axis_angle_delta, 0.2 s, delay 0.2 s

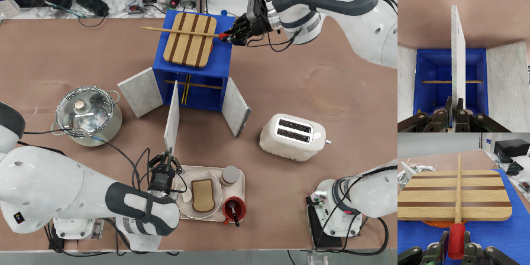R 556 -82 330, 14 78 -61, 98 -18 -1, 23. L 158 139 176, 94 -14 -29, 15 99 0, 6. Camera -89 23 1036, 35 0 -94, -1 -100 0

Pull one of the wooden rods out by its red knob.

right position: 0.1 0.3 0.0; rotation: 0.49 -0.69 -0.54 1.1; gripper: 4.8
left gripper: 0.0
